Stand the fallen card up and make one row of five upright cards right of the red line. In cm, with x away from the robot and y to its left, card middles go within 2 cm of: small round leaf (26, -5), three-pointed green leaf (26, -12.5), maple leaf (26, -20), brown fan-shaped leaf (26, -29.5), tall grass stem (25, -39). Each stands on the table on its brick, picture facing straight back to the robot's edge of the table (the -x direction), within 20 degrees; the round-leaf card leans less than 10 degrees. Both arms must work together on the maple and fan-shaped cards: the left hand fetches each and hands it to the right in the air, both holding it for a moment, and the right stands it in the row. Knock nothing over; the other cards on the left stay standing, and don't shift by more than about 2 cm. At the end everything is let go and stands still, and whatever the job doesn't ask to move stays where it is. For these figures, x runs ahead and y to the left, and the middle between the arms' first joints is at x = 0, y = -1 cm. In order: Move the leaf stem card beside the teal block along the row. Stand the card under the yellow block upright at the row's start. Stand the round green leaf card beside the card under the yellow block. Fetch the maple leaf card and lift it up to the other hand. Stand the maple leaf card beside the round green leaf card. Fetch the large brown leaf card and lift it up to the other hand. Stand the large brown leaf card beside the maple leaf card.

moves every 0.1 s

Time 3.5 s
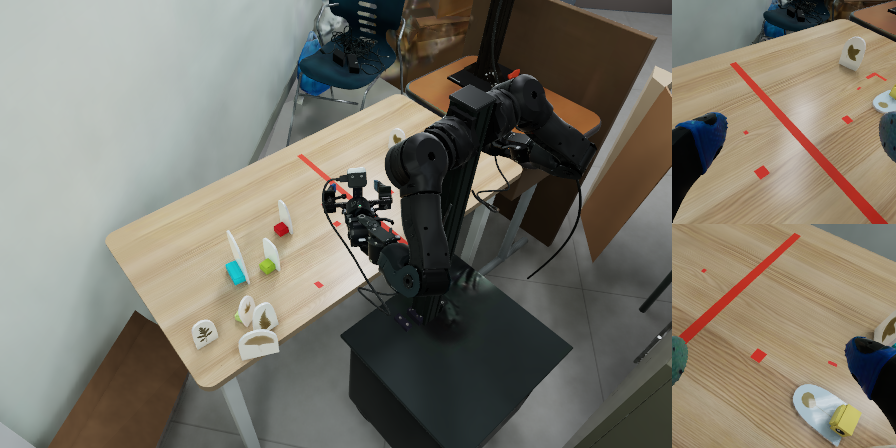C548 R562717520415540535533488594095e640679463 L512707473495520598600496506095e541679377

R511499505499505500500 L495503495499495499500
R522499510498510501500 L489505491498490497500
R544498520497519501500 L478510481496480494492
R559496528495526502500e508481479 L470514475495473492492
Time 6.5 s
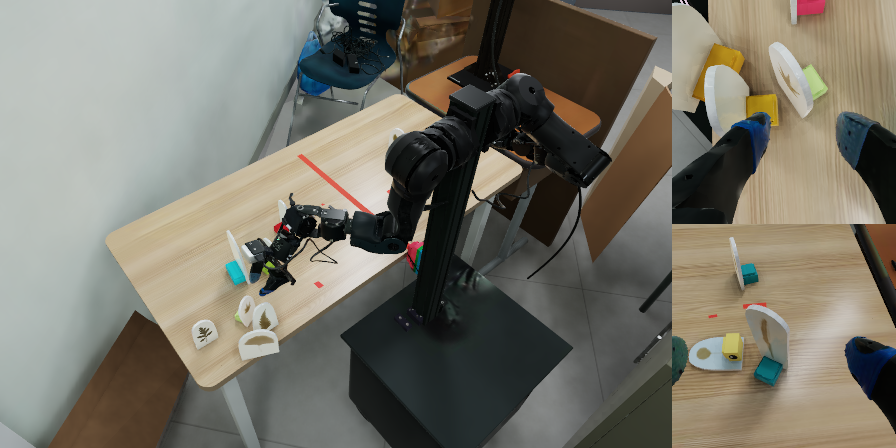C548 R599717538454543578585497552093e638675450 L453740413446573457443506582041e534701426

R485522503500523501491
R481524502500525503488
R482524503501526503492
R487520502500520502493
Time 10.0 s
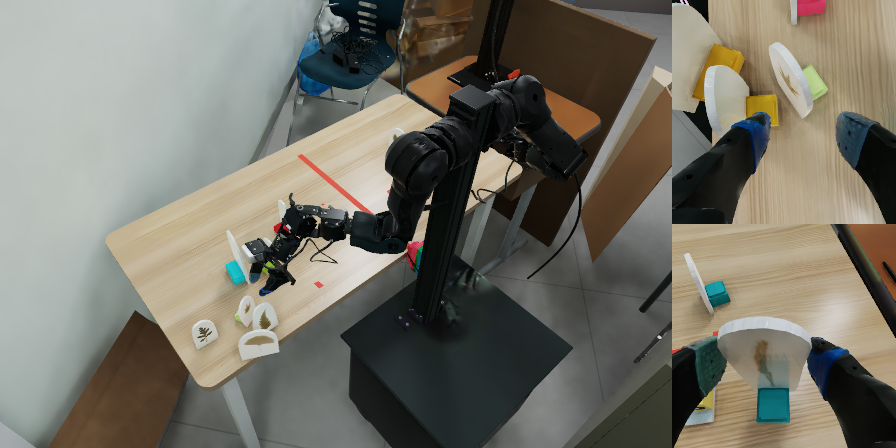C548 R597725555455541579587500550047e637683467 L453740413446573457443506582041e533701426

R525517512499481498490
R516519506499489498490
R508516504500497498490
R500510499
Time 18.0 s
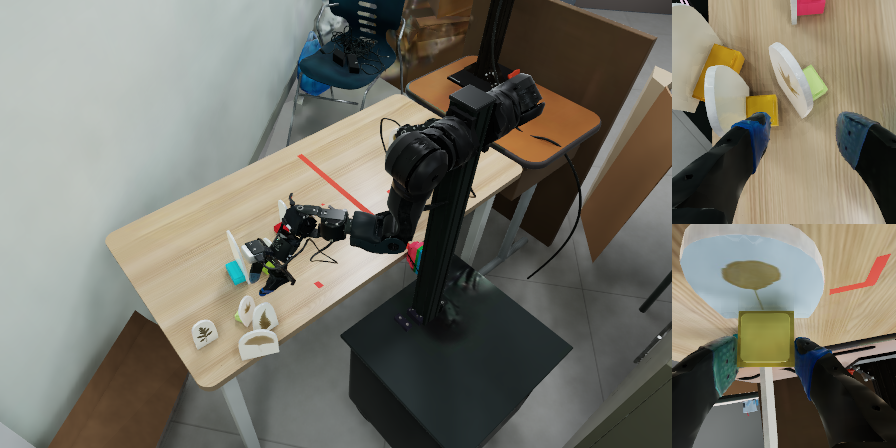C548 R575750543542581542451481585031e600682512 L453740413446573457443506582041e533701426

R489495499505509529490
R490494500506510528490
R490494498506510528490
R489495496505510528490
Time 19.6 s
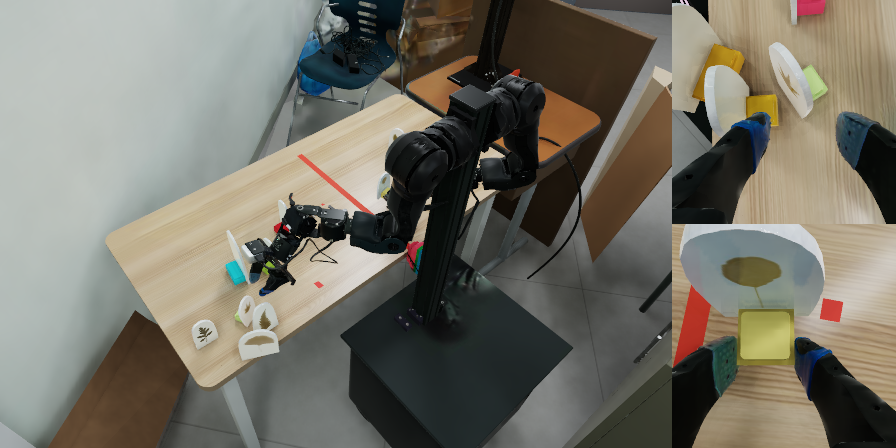C548 R539752506453571552569494572031e616697476 L453740413446573457443506582041e533701426

R492523482496508507490
R499519493498503500490e489503478
R501510502e494501486
R501504501
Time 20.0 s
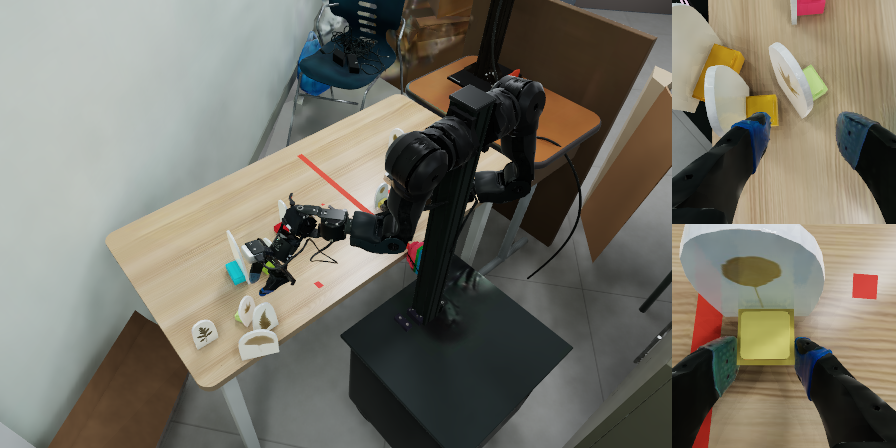C548 R538757503453571553573498568031e612699468 L453740413446573457443506582041e533701426

hold
hold
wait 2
R499503501
R499506501
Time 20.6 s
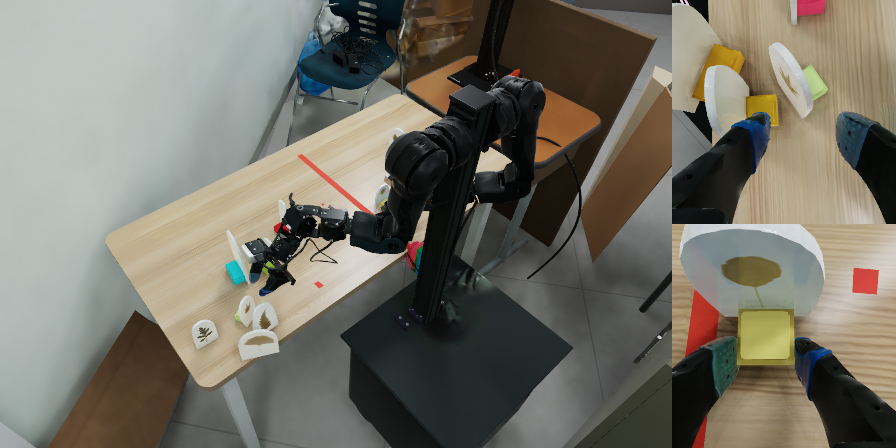C548 R538758502454571553573497568031e612699467 L453740413446573457443506582041e533701426

R499508500
R498508501
R498505501499500501514
R499502501499500501512
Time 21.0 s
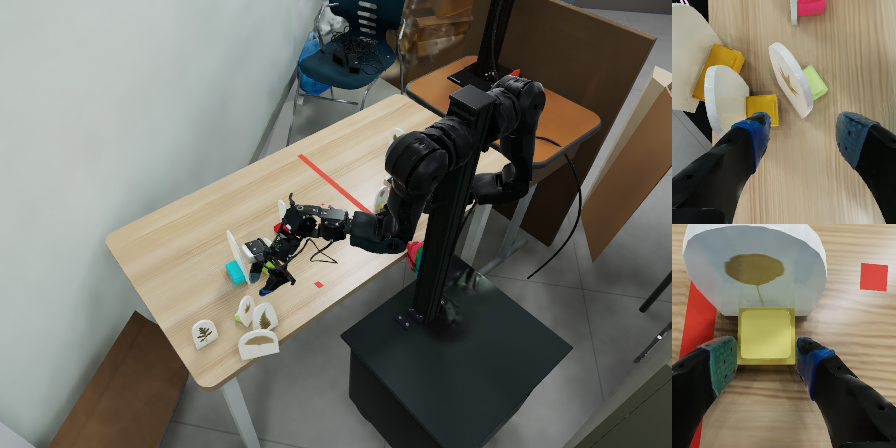C548 R538761503453571553573498568038e611699467 L453740413446573457443506582041e533701426

R500501501499500500508e499500495
Re498500495
hold
hold
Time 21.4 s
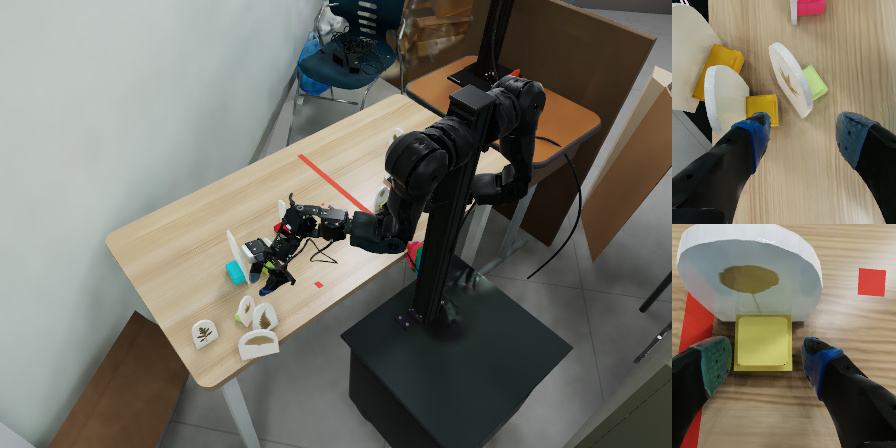C548 R537760504453570553573498568042e610699466 L453740413446573457443506582041e533701426

hold
hold
R501493500
R501487499
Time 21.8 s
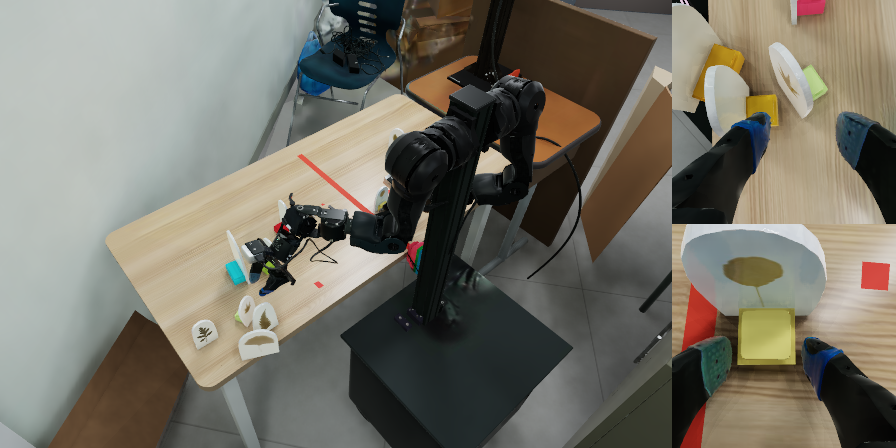C548 R538760503453572552573499568042e612699466 L453740413446573457443506582041e533701426

R503468502502498502500
R507455503502497502500
R515442512504491506500e538485503
R521436518506486509500e548476509
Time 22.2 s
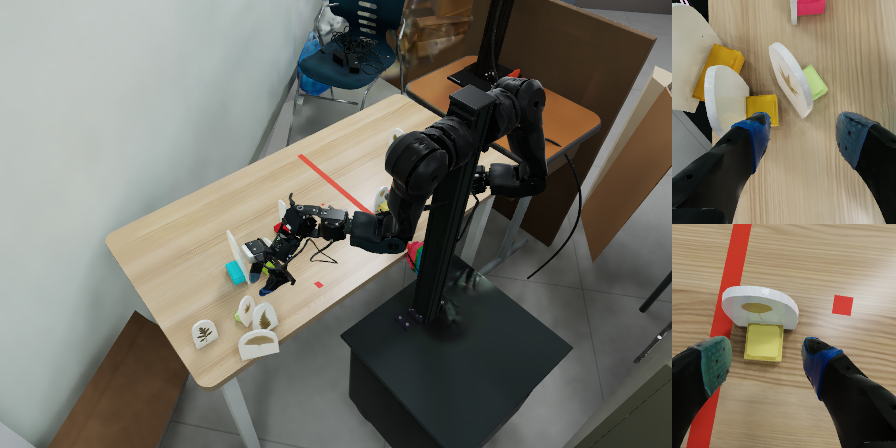C548 R542742504445568548566500575042e622694468 L453740413446573457443506582041e533701426

R529436529507488506500
R526437530506489505500
R521442540505494500500
R520450549503499494500
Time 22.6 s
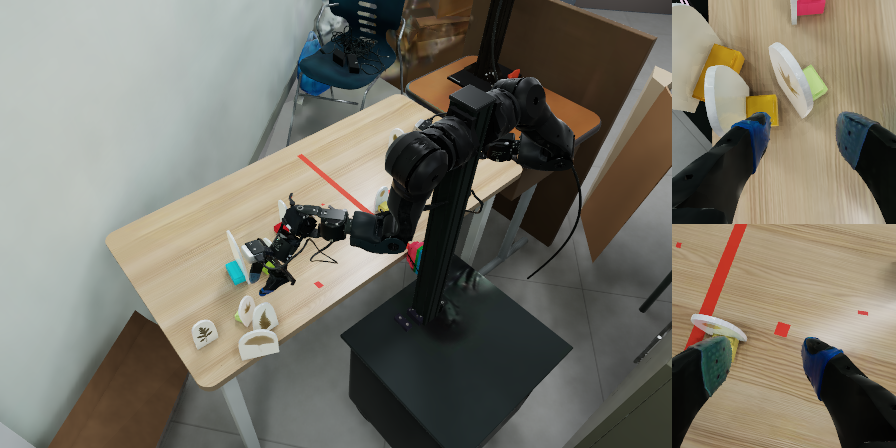C548 R553722517440567544558499582042e636684479 L453740413446573457443506582041e533701426

R514456560502505490500
R510461567502510487500
R507468568501513486500
R508474569501514486500
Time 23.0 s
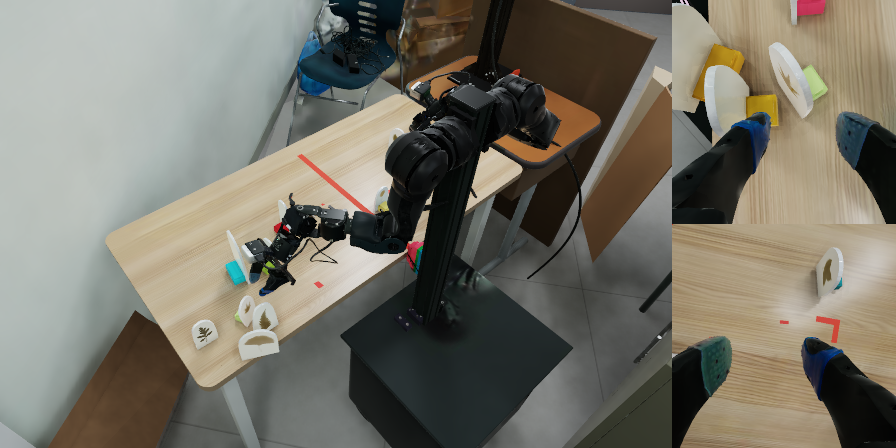C548 R558709541460577549566487574042e630683496 L453740413446573457443506582041e533701426

R505493566498510489500
R504508566496506493500
R503534551495500501500
R499550537495495508500
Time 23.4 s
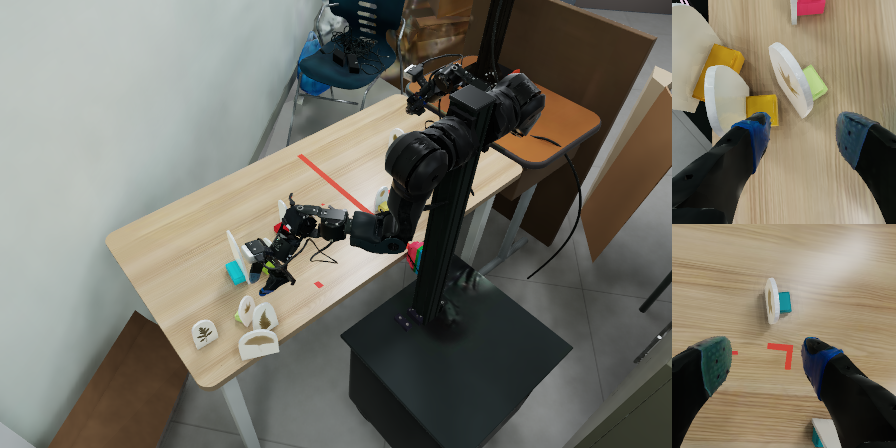C548 R559715565465580548568487572042e619682506 L453740413446573457443506582041e533701426

R500561521493493510492
R501560515493493511492
R500544509495494509492
R501529507497497506495
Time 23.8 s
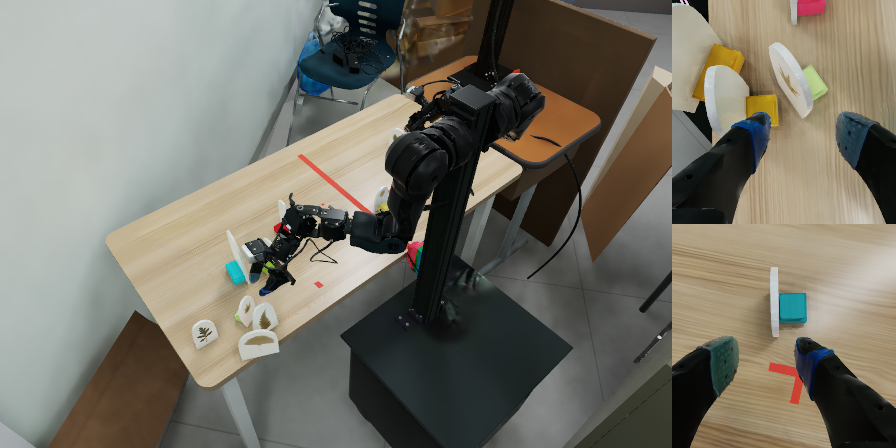C548 R559735570450578538562501579032e615685505 L453740413446573457443506582041e533701426

R499511505500498503500
R500503502
R499499501
R498498501
R498498501
R499498501
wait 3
R497504503
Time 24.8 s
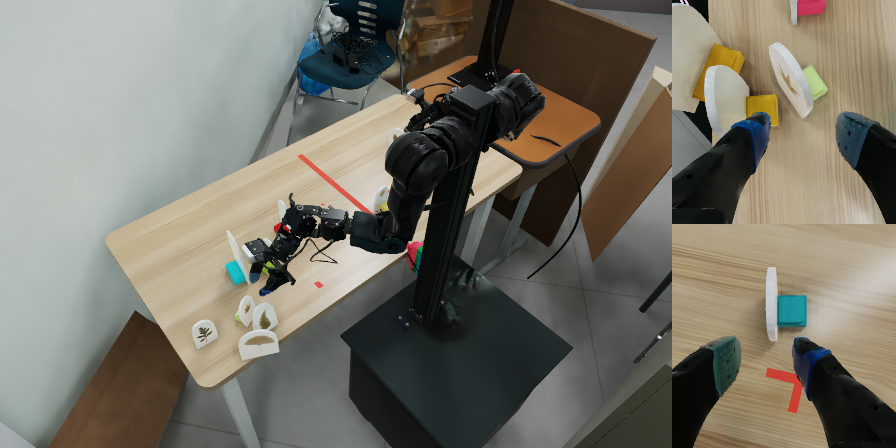C548 R559737571448577538561502580030e613685506 L453740413446573457443506582041e533701426

R494507504
R490513505
R488517507
R489517507
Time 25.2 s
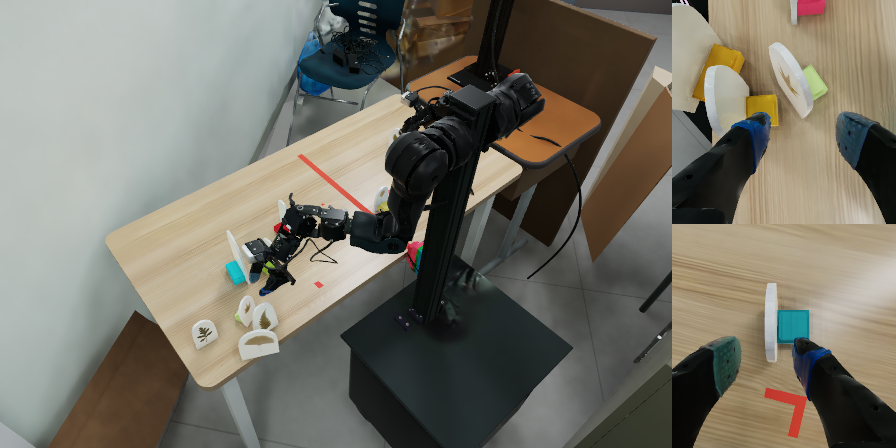C548 R555742573447576538560502580030e607685508 L453740413446573457443506582041e533701426

R492515506
R495511504
R496509503
R498505501499500499470
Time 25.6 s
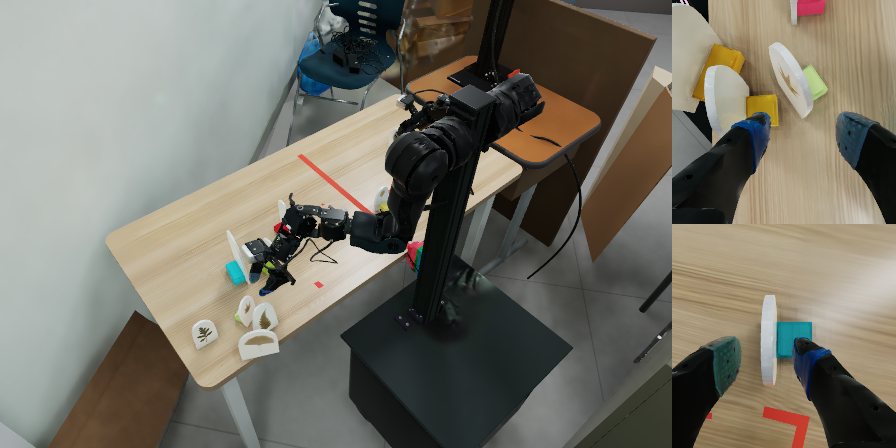C548 R552745575448576538560502580024e601684510 L453740413446573457443506582041e533701426

R500502500499501499470
R501501500499501500484
hold
hold
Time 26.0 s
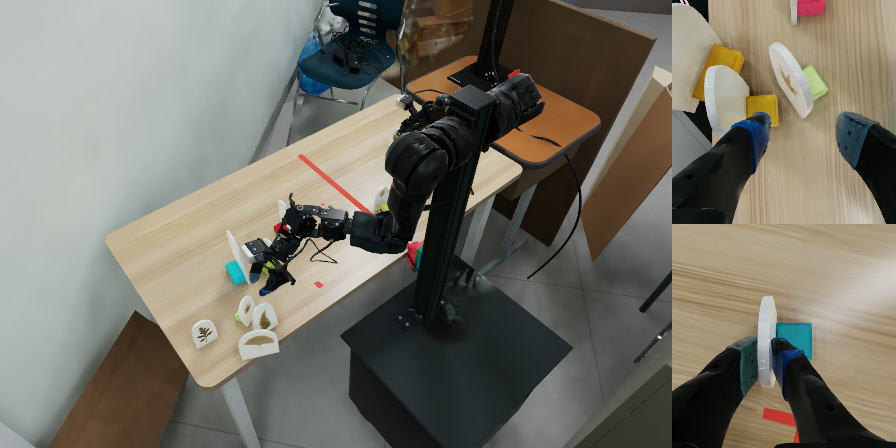C548 R552746575448577538561502580005e600684511 L453740413446573457443506582041e533701426

hold
hold
hold
R500496499
R500491499
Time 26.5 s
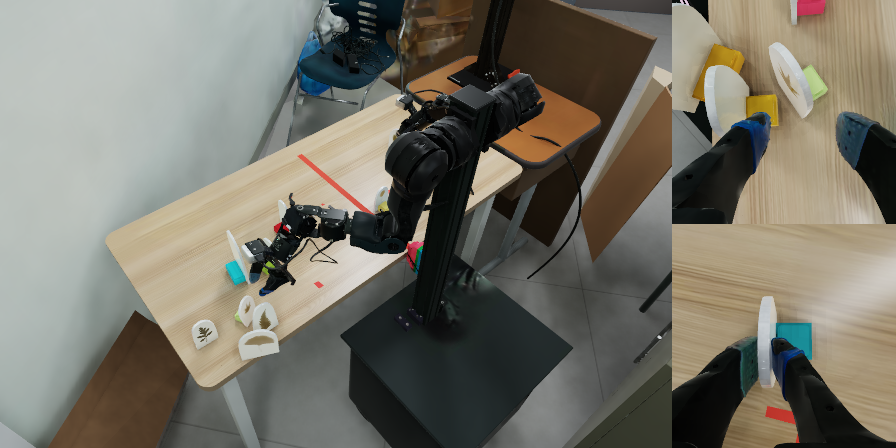C548 R552745574448577536561503580005e602684510 L453740413446573457443506582041e533701426

R499480490504494498496
R501472483509489495496
R499477470512483493496
R496485462514479492496
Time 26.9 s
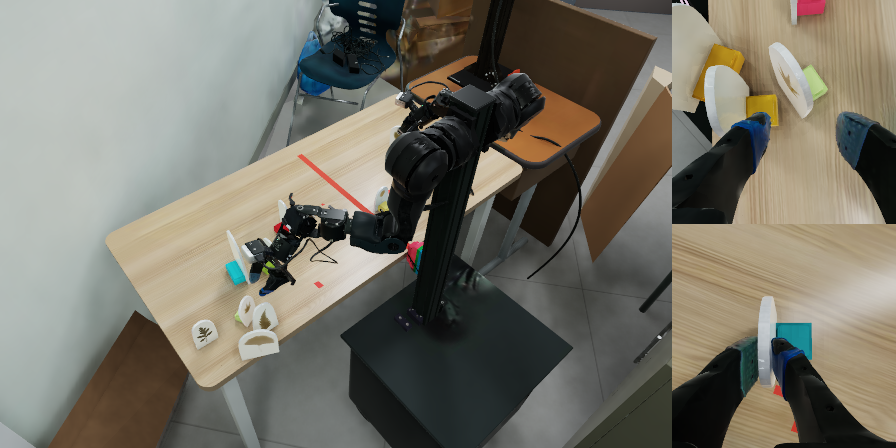C548 R552737566448577537547489588005e612685506 L453740413446573457443506582041e533701426

R498491454513475492496
R498493449511473492496
R500495446505472495496
R500497443500470498496
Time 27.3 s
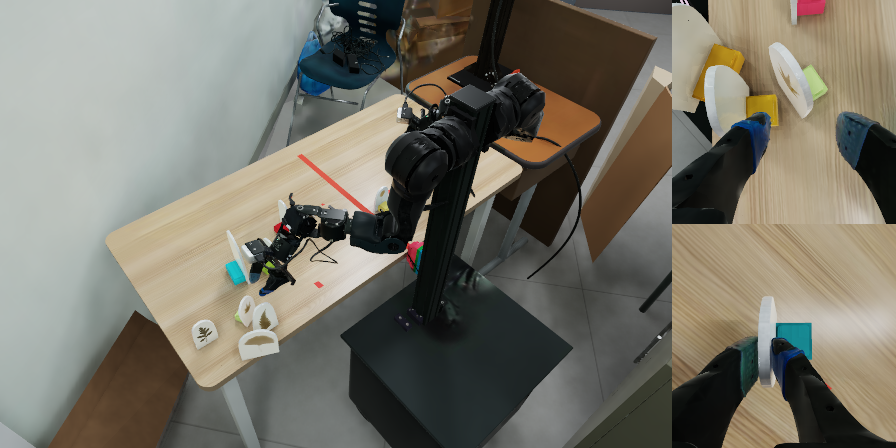C548 R551735547443578525511477597005e623682503 L453740413446573457443506582041e533701426

R503500446494471499496e519481505
R504502447491472500496e513481509
R504503449490472500496
R503502449489472501496
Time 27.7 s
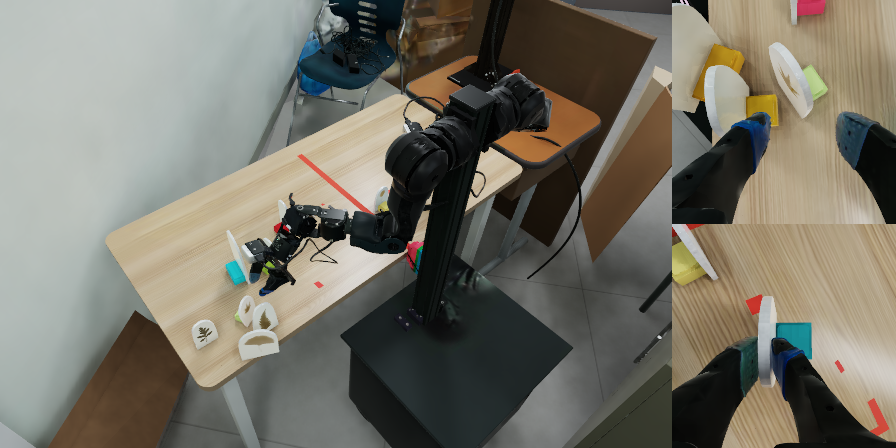C548 R553736525439579491473490596005e628677505 L453740413446573457443506582041e533701426

R503509457491476501496
R505517466493481500496
R505518483496490499496
R503514496499496499496
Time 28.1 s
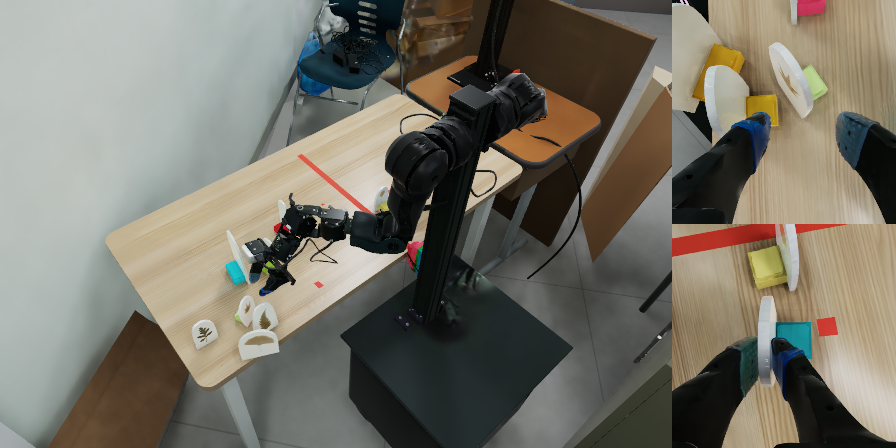C548 R554742513444577471452498588005e625674509 L453740413446573457443506582041e533701426

R500506501e494496506
R499502500e497495506
hold
R501499503
